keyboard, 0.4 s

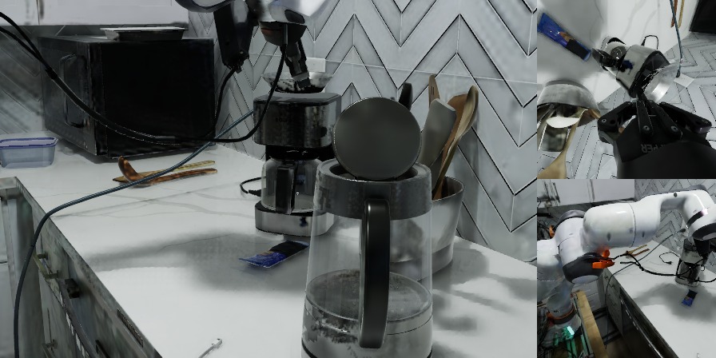R 59 108 1088, 28 74 61, -15 -59 79, 5. Camera 404, 0 25 97, 100 0 0

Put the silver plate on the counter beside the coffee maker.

> a1 x5
